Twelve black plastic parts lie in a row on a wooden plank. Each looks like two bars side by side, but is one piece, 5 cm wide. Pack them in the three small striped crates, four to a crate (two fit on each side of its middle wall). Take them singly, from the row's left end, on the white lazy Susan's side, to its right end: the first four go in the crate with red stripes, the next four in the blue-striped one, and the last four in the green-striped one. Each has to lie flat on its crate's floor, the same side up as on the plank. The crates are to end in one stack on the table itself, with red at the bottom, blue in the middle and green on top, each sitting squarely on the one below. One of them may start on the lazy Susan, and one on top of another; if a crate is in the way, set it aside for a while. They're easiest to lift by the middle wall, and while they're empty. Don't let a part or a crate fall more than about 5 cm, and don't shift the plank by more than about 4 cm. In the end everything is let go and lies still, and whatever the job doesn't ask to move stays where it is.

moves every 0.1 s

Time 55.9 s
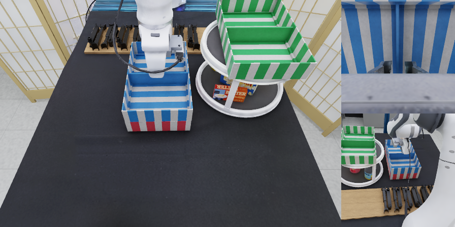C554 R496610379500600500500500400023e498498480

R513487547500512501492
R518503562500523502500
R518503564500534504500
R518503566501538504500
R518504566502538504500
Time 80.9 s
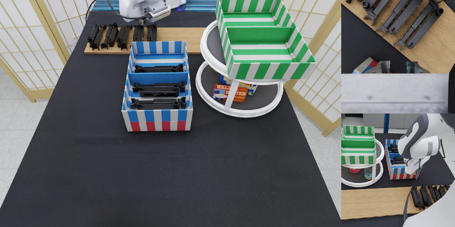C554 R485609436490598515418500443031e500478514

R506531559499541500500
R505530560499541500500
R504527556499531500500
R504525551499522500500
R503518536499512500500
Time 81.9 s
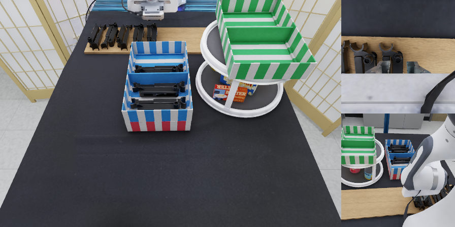C554 R488625468500598517400500499031e499477518

hold
R500505502
R500509504500501500500
R500515503
R500517501
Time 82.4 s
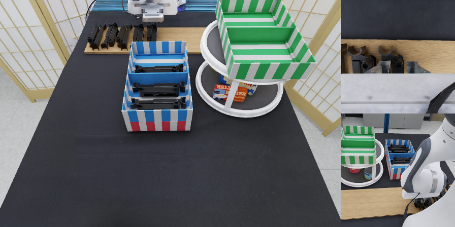C554 R488629470500598517400500500031e498478514

R501515499
R501510499
R501504499500500500468
R500501500500500500468
R500500500500500500483
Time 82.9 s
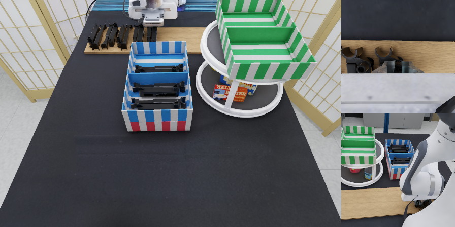C554 R488633470500598518400500500015e498480508

R500500500500500500486
R500500500500500500486
R500500500500500500486
R500492500
R500483500
R500460498500495500490
R500444496500490500490
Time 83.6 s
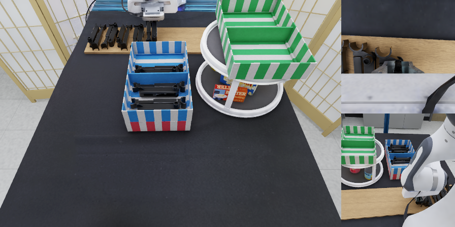C554 R488623468499599517400500494015e499477519

R500442481500476500490
R500450468500463500490
R499467452501459501490
R499474447501458501490
R499490442501458501490
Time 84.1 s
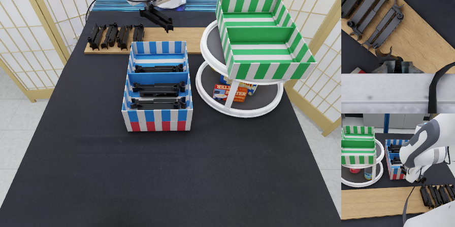C554 R488602447488599512428499430015e500476531

R499501441501459500490
R494507440501459500490
R490504439500458500490
R487500441500465501490
R486499443500473500490
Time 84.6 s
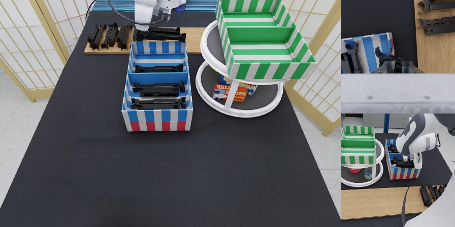C554 R484604416482598501493500400015e501480508

R490499458500486500490
R494499473500496499490
R499498492
R500498498
hold
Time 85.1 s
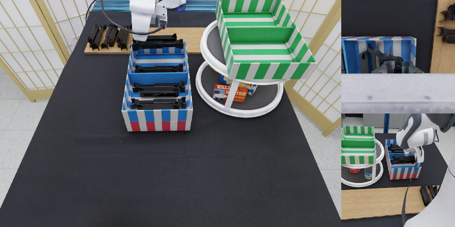C554 R481604406483599500501500400015e501484500

hold
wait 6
R500510500
R500520500
R500536499
R499544498
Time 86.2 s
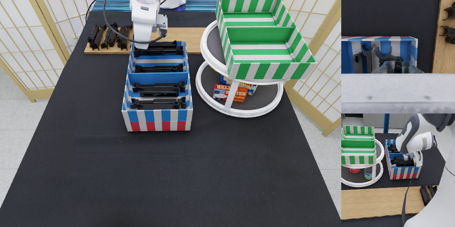C554 R481613407483599501501501400015e501486495

R499534498
R499520497
R500504497499500501514
R500502499500500501511
R500502499500500501509
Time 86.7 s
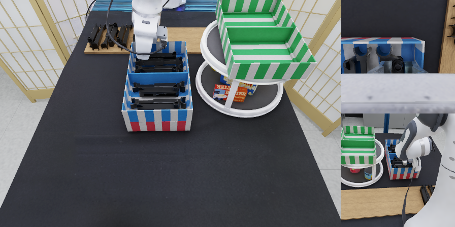C554 R481621407483599500501500400025e501490489

R500502499
hold
hold
hold
hold
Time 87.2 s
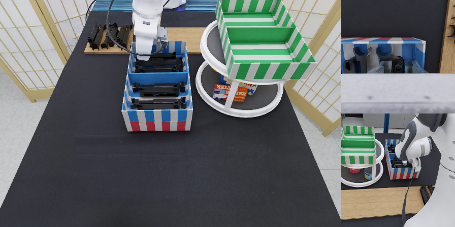C554 R481621406483598500501500400025e501490489

hold
hold
R500491500
R500481500
R508459501
R516445502
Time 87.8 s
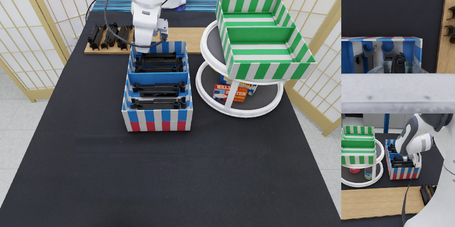C554 R483610406482598499501499400025e502487495

R538446502501500499510
R552457501501500499510
R561465497501500499505
R558463494
R555461489501501494500
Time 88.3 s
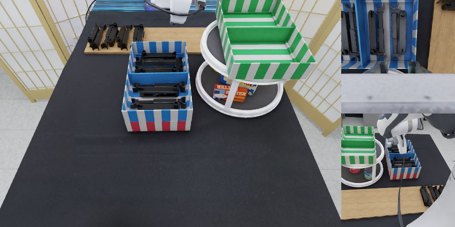C554 R511587403484599499501499400035e507481507

R557463485501502489500
R560474481501502487500
R564483481501502488500
R568495481501501493500
R567498482
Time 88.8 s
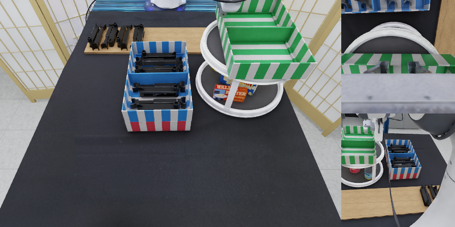C554 R544577394501600499498499400035e512484502

R563500483
R559502484
R540502488
R526502493
R508500498
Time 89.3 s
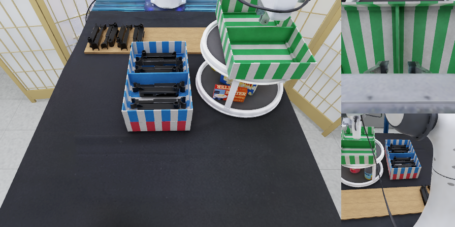C554 R566579387501600500498500400035e520490492

R502499500
hold
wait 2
R501508501
R501517500
R500527499
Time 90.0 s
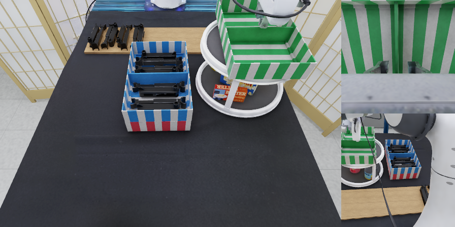C554 R567583388501600501498501400035e520491491

R500529499
R500522500
R501514499
R500506499500500500465
R500503499500500500465
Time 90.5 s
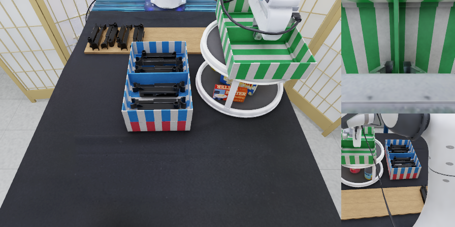C554 R567591388501600501498501400013e521494488

R500501499499500500480
R501501500499500500495
R501501500499500500495
R501501500499500500495
R501494500
R501488500
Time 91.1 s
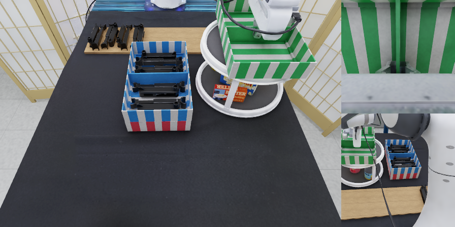C554 R567591388501600500498500400005e521493488

R493481498
R485476497
R466479493
R454484492
R444487490
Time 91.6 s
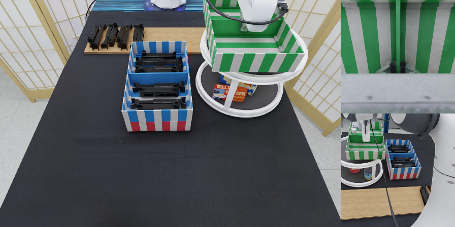C554 R552584385500600499498499400005e516490491

R443486490501498500496
R444485490
R443488491501498500496
R442493491
R442497493
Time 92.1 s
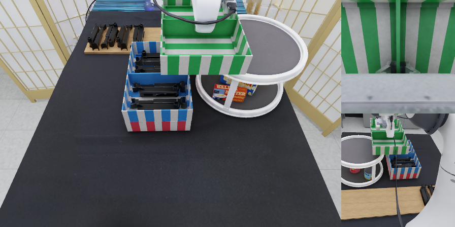C554 R520581380499600500500500400005e508489491

R444503493
R445507492
R456523493
R467536494
R484543496
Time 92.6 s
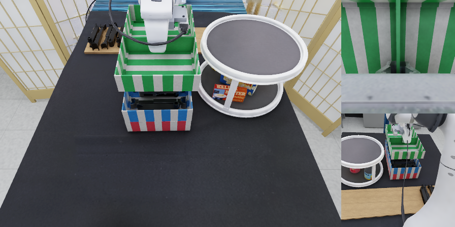C554 R497595378499600501501501400005e502493486

R492540497
R497523497
R499511498
R499500498
R500496499
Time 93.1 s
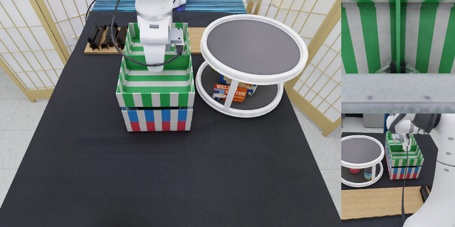C554 R495606377499600501501501400005e501497481

R500494499
R500494499
R500494499
R500495499
R500496499
hold
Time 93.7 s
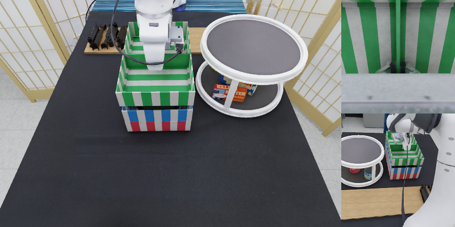C554 R495605377500600500501500400005e501497481

hold
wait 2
R499503500
R499507500500499500496
R500510500
R500511499
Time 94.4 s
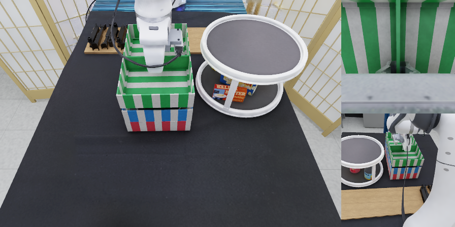C554 R495608377500600501502501400005e501498480

R501509500
R500507500
R500504500499500500522
R500502499499500500522
R501503501500500500514
